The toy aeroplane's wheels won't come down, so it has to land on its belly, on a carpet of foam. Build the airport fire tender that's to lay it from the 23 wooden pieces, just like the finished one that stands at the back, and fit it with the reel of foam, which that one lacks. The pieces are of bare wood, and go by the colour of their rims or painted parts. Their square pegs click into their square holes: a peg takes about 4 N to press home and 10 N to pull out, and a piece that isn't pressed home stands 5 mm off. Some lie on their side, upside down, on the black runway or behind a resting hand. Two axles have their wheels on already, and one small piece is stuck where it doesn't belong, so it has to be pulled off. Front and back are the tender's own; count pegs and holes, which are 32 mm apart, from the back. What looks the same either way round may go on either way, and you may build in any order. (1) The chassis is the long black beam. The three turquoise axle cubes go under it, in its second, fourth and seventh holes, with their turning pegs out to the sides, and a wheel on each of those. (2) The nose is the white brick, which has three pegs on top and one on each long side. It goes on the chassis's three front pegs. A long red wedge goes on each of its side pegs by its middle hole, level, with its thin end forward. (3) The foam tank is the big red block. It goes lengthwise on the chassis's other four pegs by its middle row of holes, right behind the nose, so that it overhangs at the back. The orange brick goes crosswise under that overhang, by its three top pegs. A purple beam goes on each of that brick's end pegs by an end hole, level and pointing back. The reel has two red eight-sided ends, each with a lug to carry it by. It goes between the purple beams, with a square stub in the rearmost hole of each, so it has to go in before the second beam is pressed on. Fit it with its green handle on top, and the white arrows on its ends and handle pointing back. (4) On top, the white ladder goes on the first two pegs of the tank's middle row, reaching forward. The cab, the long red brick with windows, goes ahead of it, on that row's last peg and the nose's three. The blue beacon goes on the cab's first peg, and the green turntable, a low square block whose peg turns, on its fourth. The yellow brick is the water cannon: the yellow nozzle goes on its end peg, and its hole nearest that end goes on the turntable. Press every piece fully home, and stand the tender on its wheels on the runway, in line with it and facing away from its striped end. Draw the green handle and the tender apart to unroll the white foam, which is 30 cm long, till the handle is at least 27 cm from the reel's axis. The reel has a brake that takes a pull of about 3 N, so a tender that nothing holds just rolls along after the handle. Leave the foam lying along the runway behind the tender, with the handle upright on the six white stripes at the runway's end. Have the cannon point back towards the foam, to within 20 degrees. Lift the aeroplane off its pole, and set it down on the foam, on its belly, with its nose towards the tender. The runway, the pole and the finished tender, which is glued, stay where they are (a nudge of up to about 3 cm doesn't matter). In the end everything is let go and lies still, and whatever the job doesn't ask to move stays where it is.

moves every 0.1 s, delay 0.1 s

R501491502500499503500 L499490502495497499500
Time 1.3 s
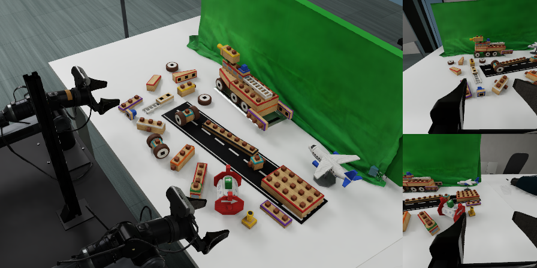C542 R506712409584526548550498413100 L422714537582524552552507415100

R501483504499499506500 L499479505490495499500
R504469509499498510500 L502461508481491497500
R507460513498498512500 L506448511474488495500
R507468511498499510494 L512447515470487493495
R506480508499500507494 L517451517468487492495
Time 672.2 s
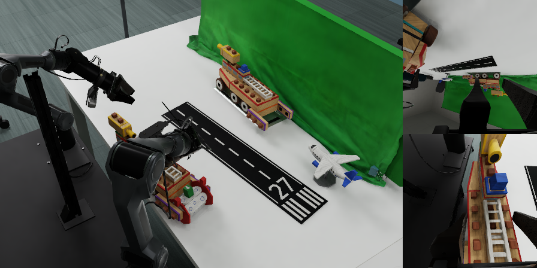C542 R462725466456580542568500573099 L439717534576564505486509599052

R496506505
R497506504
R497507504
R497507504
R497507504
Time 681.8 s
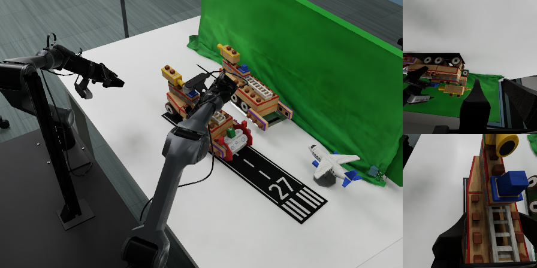C542 R494727530467581548574490566095 L424716556568563537446510584052

R499503497
R499503497
R499504497
R499503497
R499503497
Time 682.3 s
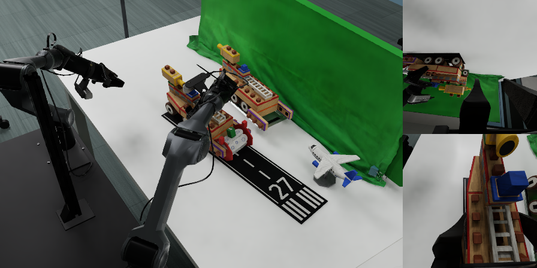C542 R494727530467581548574490567095 L424716556568563537446510584052

R499503497
R499503498
R499503498
R499502498
R499502499
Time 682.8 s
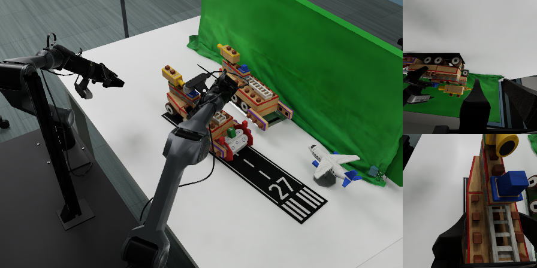C542 R494728530467581547574491567095 L424716556568563537446510584052

R499502499
R499502499
R499502499
R499502499
R499502499
R499502499
R499502499
R499502499
R499502499
hold
R499501500499500500514
R499501500499500500506
R499501500500500500505
R499509497
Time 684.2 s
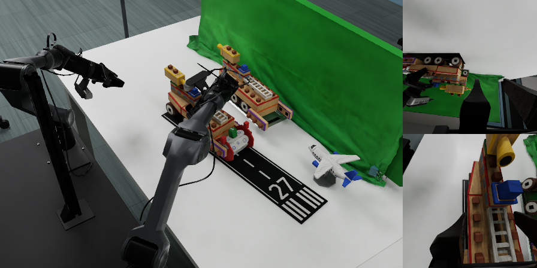C542 R495724531467580550574489566099 L424716556568563537446510584052

R500518496495499500500
R501521496495499500500
R501518497496500500500
R502513498497500500500
R502509498
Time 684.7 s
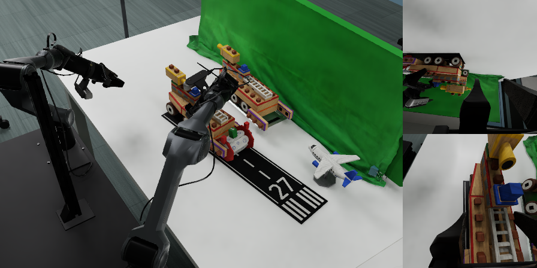C542 R494724530466580550574491566099 L424716556568563537446510584052

R501508499
R501507499
R501507499
R501506499
R500506499
R499505499
R500505500
R500505499
R500504499
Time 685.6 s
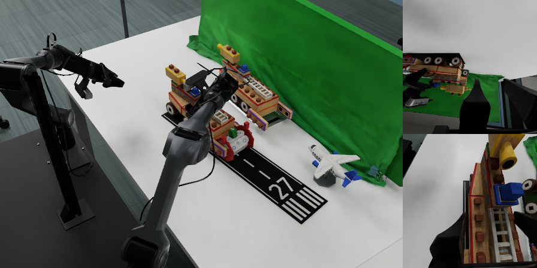C542 R494724531466580550574490567099 L424716556568563537446510584052

R500504499
R500504499
R499504499
R499503499
R500504499
R500503499
R500503499
R499503499
R500503500
R500503499
R500503499
R500503499
R499503499
R502500500501501499500
R506497501503503498500
R509490499505504498500
R511484496506504498500
R514478493507505498500
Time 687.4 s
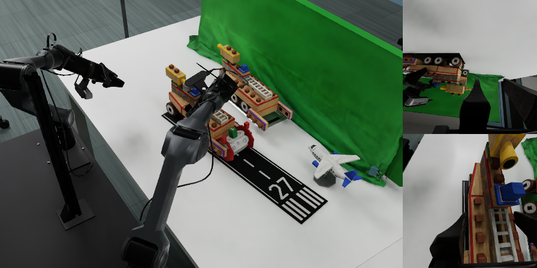C542 R494725530468579552575487565099 L424716556568563537446510584052

R516472491508505498500
R518466489504502499500
R517459489500499500500
R515455490499496501500
R511454490503498499500
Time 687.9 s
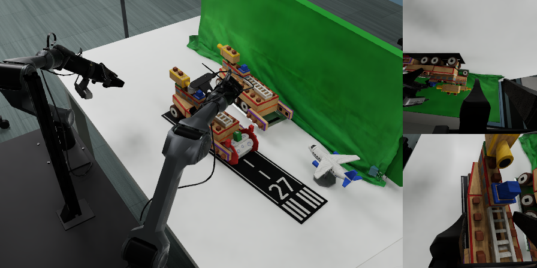C542 R499723525468581549576492565100 L424716556568563537446510584052

R507459494506499498500
R504463500507500497500
R503463502508500497500
R502462503509500497500
R502462504509500497500
R503462504509500497500
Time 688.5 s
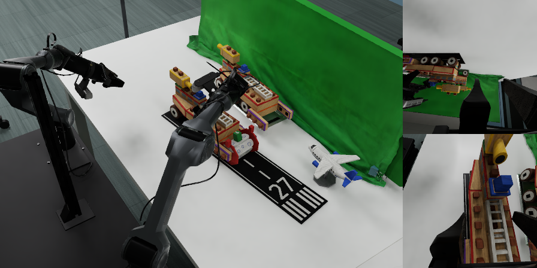C542 R501721523467582547575493565100 L424716556568563537446510584052

R502467503508500497500
R501477502506500498500
R500488502503499499500
R500497501
hold
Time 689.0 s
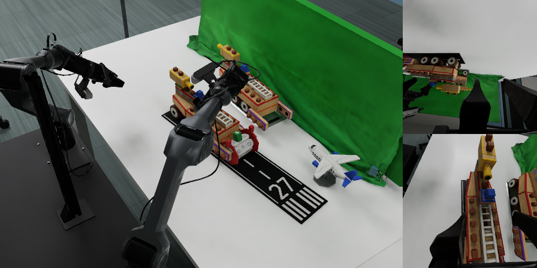C542 R501712524469579553575487565100 L424716556568563537446510584052

R500505500
R500505500
R500504500
R500504500
R500503500
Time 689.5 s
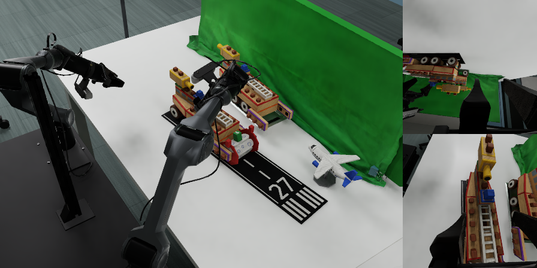C542 R501712524468579552575487565100 L424716556568563537446510584052

hold
hold
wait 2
R503500497497507501500 L503502497502507504500
R506500494493514502500 L507504494504514508500
R512498489488527502500 L512507489508525515500
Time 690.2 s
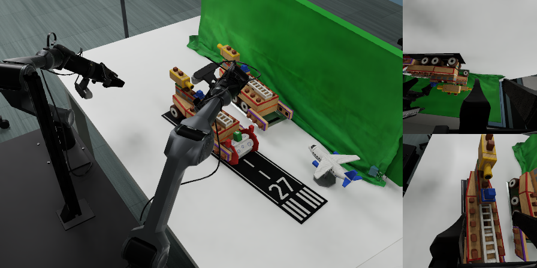C542 R502713523469580551577489563100 L425715556568564536449507585052

R517494485486537501500 L515510485510533520500
R522488483487545500495 L516512484513540524500
R524484483490549499495 L516513485515543525500
R527479483495552498485 L516513487518546525500
R528475482498552496487 L517513489519547525500
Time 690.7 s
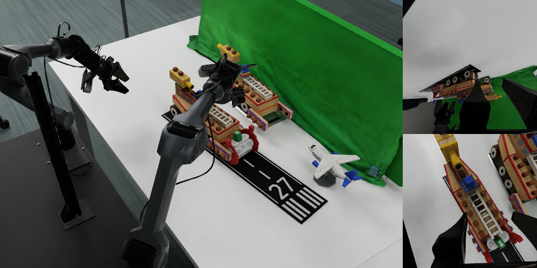C542 R510711517495590544599498515092 L432717550561578516498482598052

R528470482504552495480 L519511490521547524494
R528466481509551494486 L520510491522547523494
R526478478509550493481 L524508492523548521493
R525491474508549493486 L527507493524549520500
R515520473500536496481 L531505492526549519495
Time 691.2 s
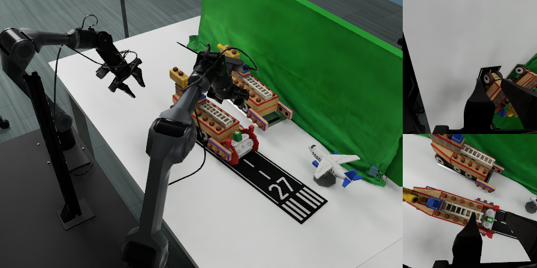C542 R520703509532588536584492446060 L443720547541591508566464566045

R505541473494522499487 L535503491527548518500
R498543478492510501480 L540500487529548517495
R497535482494505501485 L544498485530548515500
R498516491498502499493 L548496478531547513495
R500503497 L551494474532547511500
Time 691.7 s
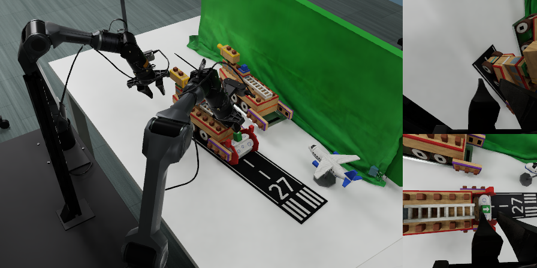C542 R521719497538591516566485426031 L463719540532592522594471485036

R501495501502499497500 L551492468532544509495
R501493501502499497500 L550490464531542507500
R500493501502499498500 L539492468526533505491
R500494501502499498500 L529494473521526504492
R500495501 L515498487513514504500
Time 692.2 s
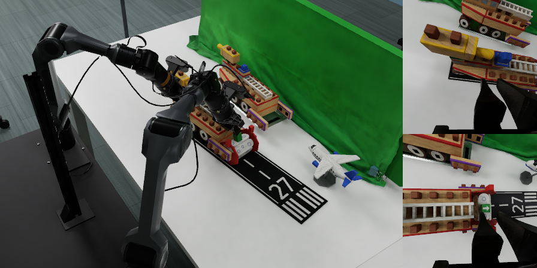C542 R521719497539590517565485426031 L483715526542584535573492432026

R500498501 L506501496507506503500
L500503502503501503500
L498503504502500503500
L498504503502500503500
L498504503502500502500
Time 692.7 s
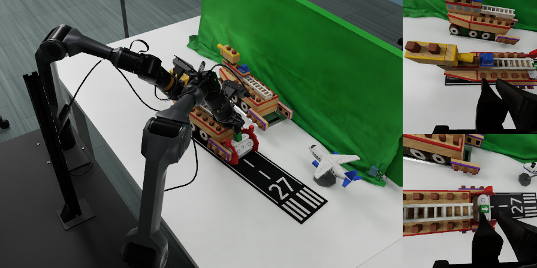C542 R522718497540590518565485426031 L486713523545582536566497425024

L498503503
L498502502
L498502501
L498502501
L499502501
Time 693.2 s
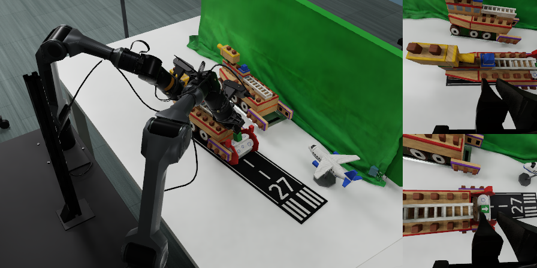C542 R522718497540590518565485426031 L486714524544582537566499425024

L499502500
L499502500
L499502500
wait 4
L502505502
L504509504
L505510505
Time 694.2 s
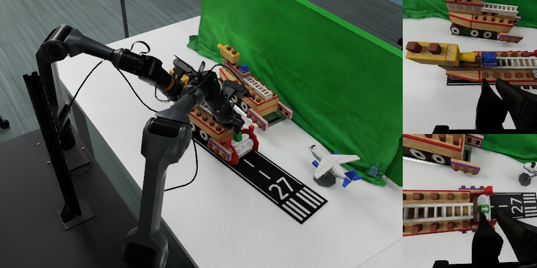C542 R522718497540590518565485426031 L485715524543582538566500425024

L506506504
L507504504
L507504504
L507505504
L507506505
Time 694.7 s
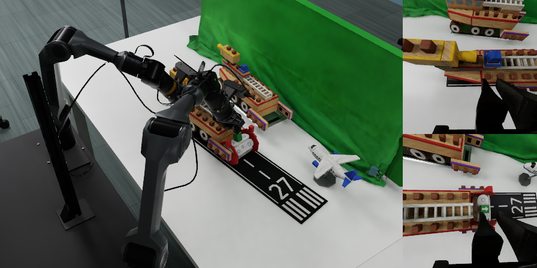C542 R522718497540590518565485426031 L486719525541583538566502425024

L507506505
L506503504
L505501502
L504499501
L504499501
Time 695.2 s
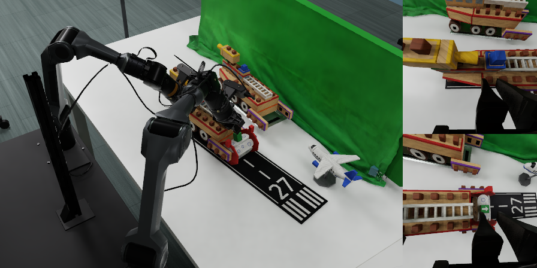C542 R522718497540590518565485426031 L487721526541583538566502425024

L504499501
L504499501
L503499501
L502499501
hold
hold
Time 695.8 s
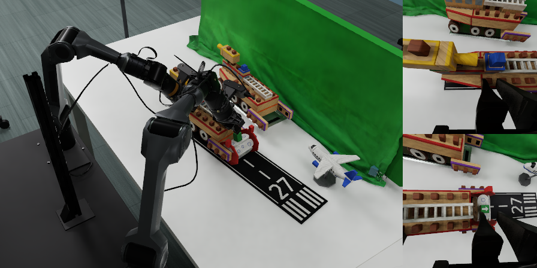C542 R522718497540590518565485426031 L488721527543582538566500425024

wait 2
R502506502 L502504502
R504512504499499499500 L505509504
R504511504 L504508503
R505515503 L502505501
R506517502 L500502500
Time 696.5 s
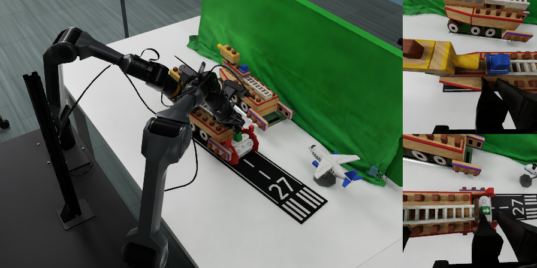C542 R522719499541589519566486426031 L489723528543582538566500425024

R506518503
R505515501
R505514500
R506514500
R508515500
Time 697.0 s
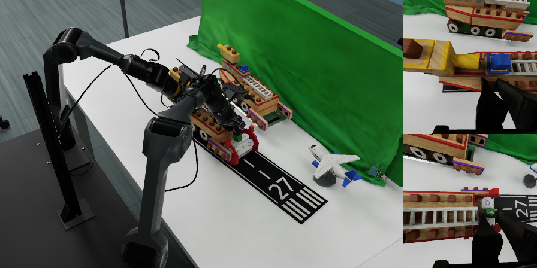C542 R523722500541589520567486427031 L489723528543582538566500425024

R508516500
R508515499
R506512499
R505509498
R504508498499501501470 L500500500500500500476
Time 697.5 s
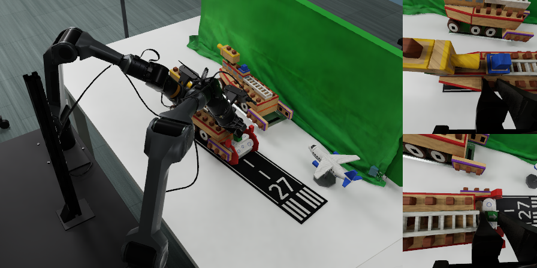C542 R524725501541589520567486427031 L489723528543582538566500425024

R504508498499501501470 L500500500500500500476
R504508498499501500482 L500500500500500500488
R504507498499501500482 L500500500500500500488
R504506498499501500482 L500500500500500500488
R503505498
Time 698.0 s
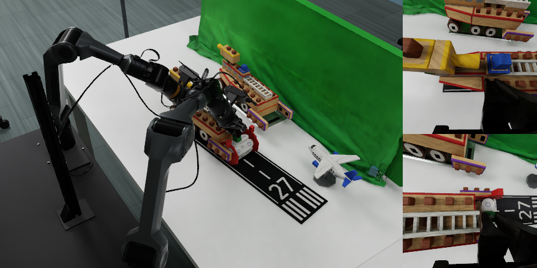C542 R524725500541589520567486427020 L489723528543582538566500425013

R503505498
R503504498
R503504498
R503503499
R502502499
R502501499
R502502499
R502501499
R502501499
R502501499
R502501499
R502501499
R502502499
R502501499
R509501491 L498500502
R515501483500500501490 L496500505
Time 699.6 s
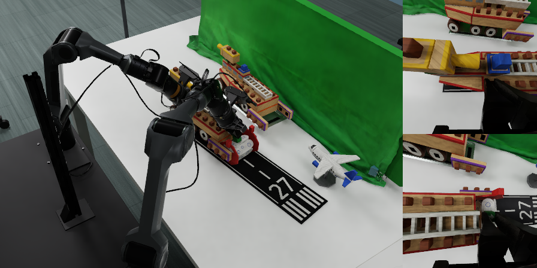C542 R524726500540589519567486427020 L489723528543582538566500425013

R522500476 L494501507
R528500469500500501490 L492501509
R533500462 L490501511
R538501457496500499490 L487501514
R541502453495500499490 L485501517502497504490
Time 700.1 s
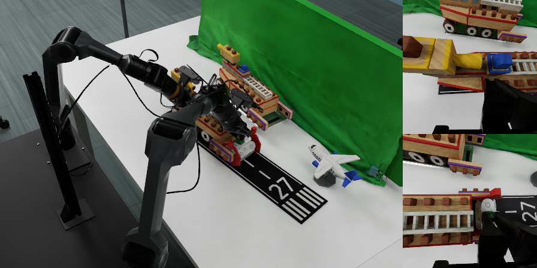C542 R527725498536589528567496426020 L491723526548581534564495423014

R545504449493500498490 L482501519503496505490
R550509443492501498490 L481501520503496506490
R552515440491500498490 L481501521504495507490
R534516458494500500490 L483501519504496506490
R523506472 L484501516503496506490
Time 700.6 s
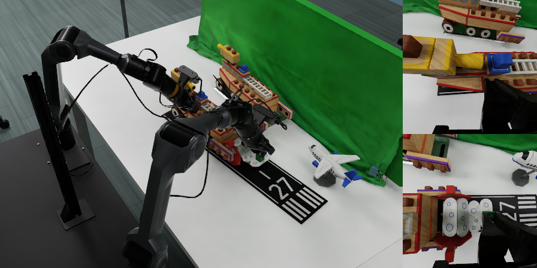C542 R545730478536591522567492426019 L490723527548581534564494423014

R520502476502499501490 L486501514503496505490
R515500482 L491501509502498504490
R518500478 L495501504
R520500476502499501490
R516498481
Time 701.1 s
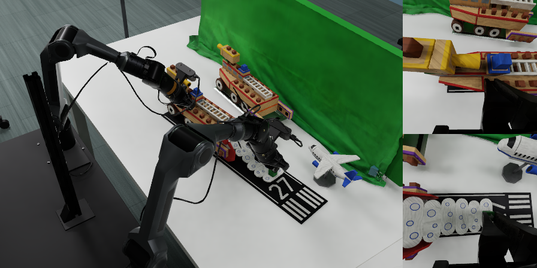C542 R552734471534591524567494426019 L487723531544582537566499425013

R518500479
R520502476502499501490
R516501482
R518502479
R520503477502499501490
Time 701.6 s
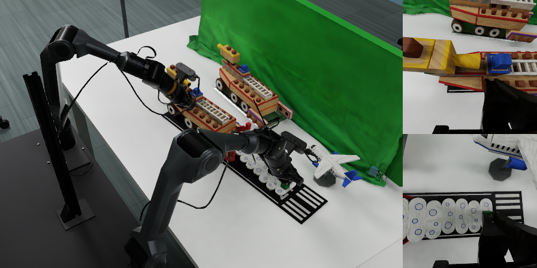C542 R560737461533591525567497426019 L487723531543582537566499425013

R516501481
R518500480
R520501479502499500490
R516500483
R517501482
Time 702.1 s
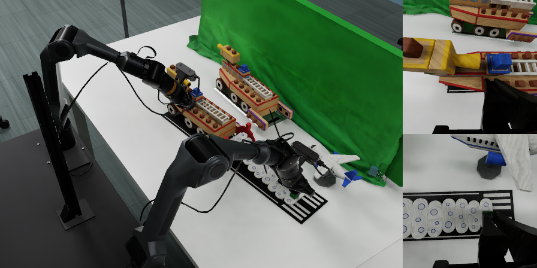C542 R567739454530591529567501426019 L487723531543582537566499425013

R518502481
R520503479
R519503479
R517503481
R513504485
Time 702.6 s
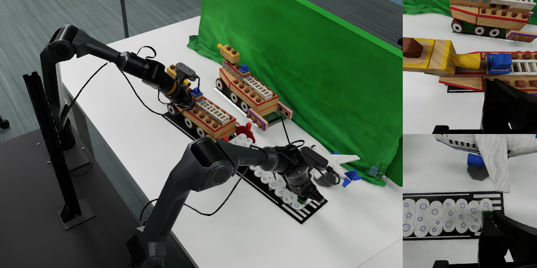C542 R571739449530590530567502426019 L487723531543582537566499425013

R512504486
R512504486
R513504485
R513505485
R513505485
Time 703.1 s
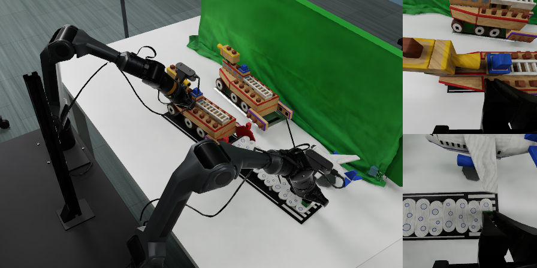C542 R573739447530590531567503426019 L487723531543582537566499425013

R511505486
R510505488
R509505489
R509505489
R509505489
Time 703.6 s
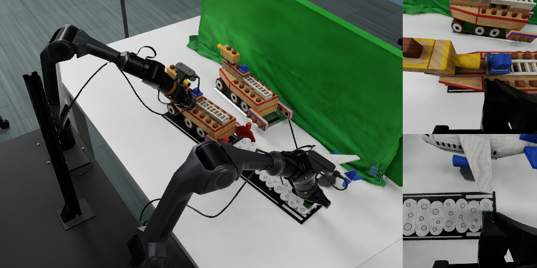C542 R574739446530590531567503426019 L487723531543582537566499425013

R508505489
R508505489
R508505489
R508505489
R508505489
R508505489
R508505489
R508505489
R509505489
R505507492497500499490
R503509496497500499490
R503509495497500499490
R501510497497500499490
R499511499497499499490
R498513501
R498512500
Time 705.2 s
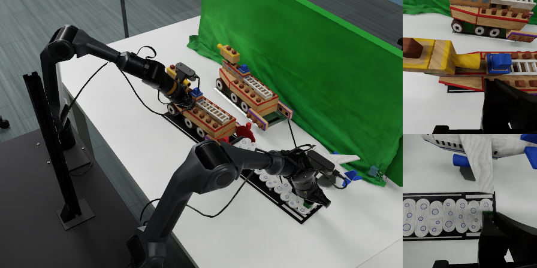C542 R574739446531590529567501426019 L487723531543582537566499425013

R497514502
R495516504
R495516505
R495516504
R495516504
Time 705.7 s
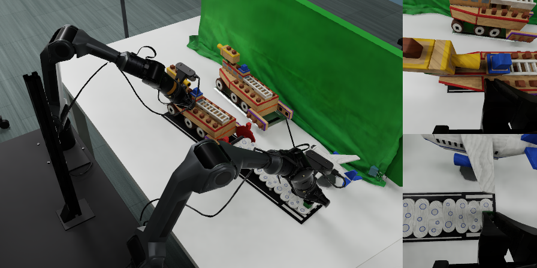C542 R574739446532590529567499426019 L487723531543582537566499425013

R495516504
R495516504
R495516504
R495516504
R495516504
R495516504
R495516504
R495516504
R495516504
R495516504
R495516504
R495516504499499501523 L500500500500500500514
R495516504499499502523 L500500500500500500512
R495515504499499502516 L501499500500499499508
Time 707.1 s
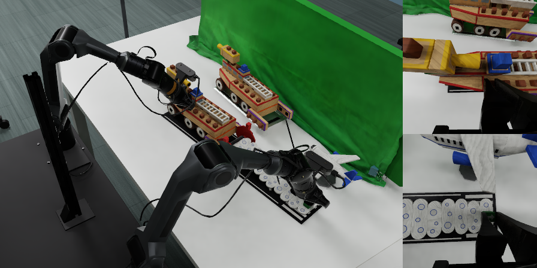C542 R574745445531591527567499425039 L485724531542583538565502424024

R496498508 L505497499499498497500
R497495508 L505497499499498497500
R497495507 L504497499499499497500
R498496506 L504497499
R498496505 L504497499
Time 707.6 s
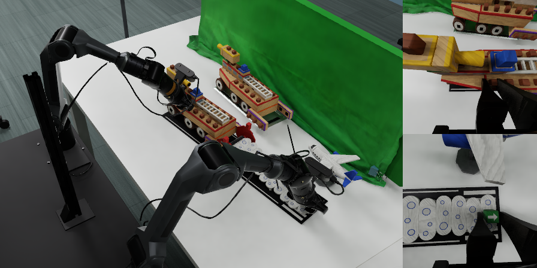C542 R574745445531591527566499425040 L485724532542583538566501425024

R498496504 L503498500
R500497501 L503498500
R501497500 L503498499
R501497500 L502498499
R500497500 L502498499
R500497500 L502498499
R501498500 L502499499
R500498500 L502499499
R500498500 L501499499
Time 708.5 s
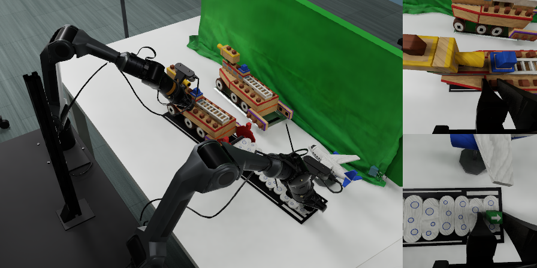C542 R573745446531591527567499426040 L486724532542582538567501425024

hold
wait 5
R497490496 L495489495
R494481492 L490480491
R492465491498498499500 L484472487
R493455489497496498500 L480470486
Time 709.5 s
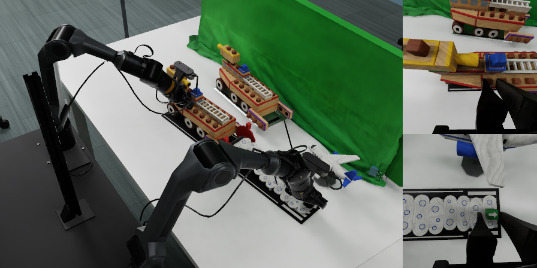C542 R572740446531591528568499427040 L485720530545581537566498425024

R501444496494491494500 L484480491
R510434504492485490500 L490491496
R517439520487474483505 L494499499
R518448532482465478505 L496500499
R518464542478459475507 L496500499
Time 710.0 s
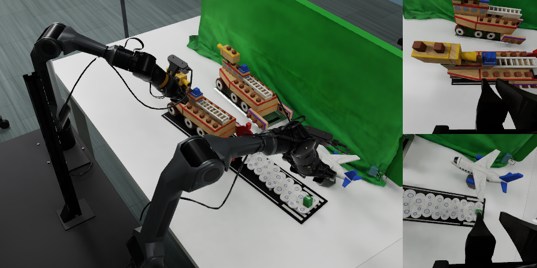C542 R574715449537589528581484443043 L482713527544581538566499425024

R520480545476457474505 L496500499
R519496548475458473508 L497500499
R518504550475458472506 L498499499
R517523546479465475500
R516539541483471478500
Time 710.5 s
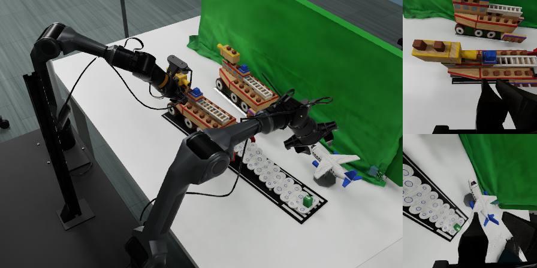C542 R580708469551581530583445508054 L481713527543582538566500425024

R512544529489480484500
R507544519492486489500
R505529509495493493500
R504515505498497496500
R504507502
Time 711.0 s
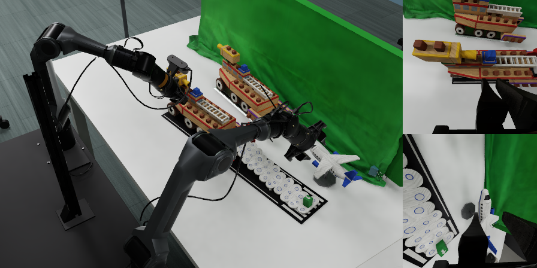C542 R581722479557576533566435536054 L481713527543582538566500425024

R504506501
R503506501
R503506501
R503506500
R502505500
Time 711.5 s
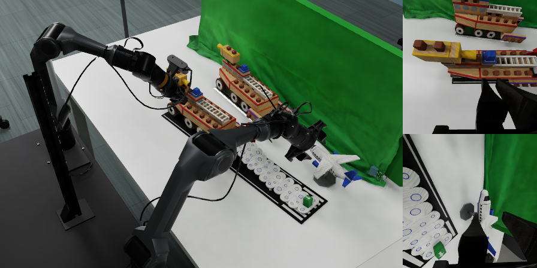C542 R582722479557575534566434536054 L481713527543582538566500425024

R501503499
hold
hold
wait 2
R505506504
R508511508
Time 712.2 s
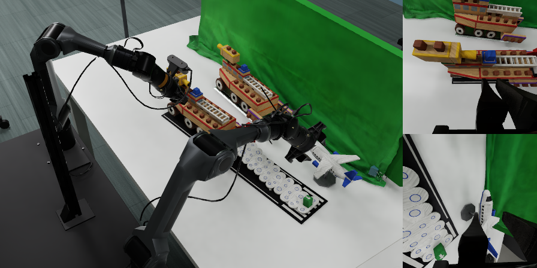C542 R582724480557575533566434536054 L481713527543582538566500425024

R510511510500500501500
R510508509
R508505508
R506504505
R505504504
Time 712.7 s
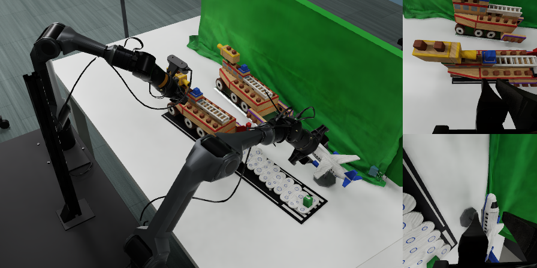C542 R586729483557575533566434536054 L481713527543582538566500425024

R505504503
R505504502
R505503502
R504500501
R503498500
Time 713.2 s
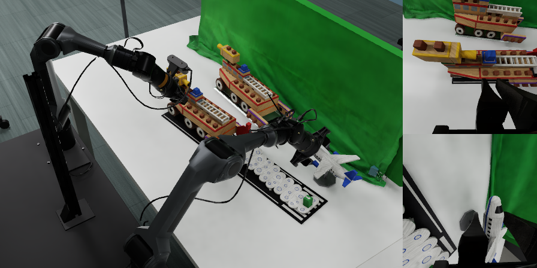C542 R588732484557575533566434537054 L481713527543582538566500425024

R501497499500500500460
R500497499500500500460
R500498500500500500462
R500497500500500500468
R500497500500500500468
